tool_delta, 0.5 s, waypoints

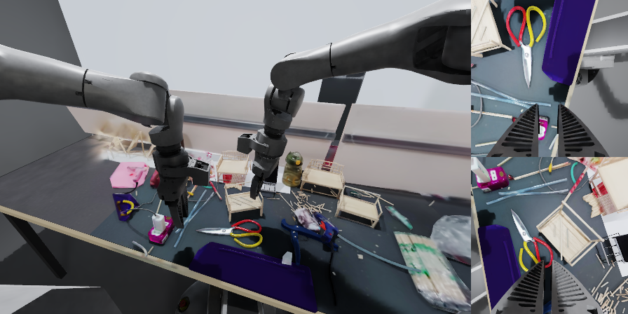R 71 439 504, -14 99 8, 50 1 86, 12. L -158 459 410, 0 100 0, -6 0 -100, 35. Base. Camera 594, 1 50 87, 100 -1 0

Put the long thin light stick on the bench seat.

done
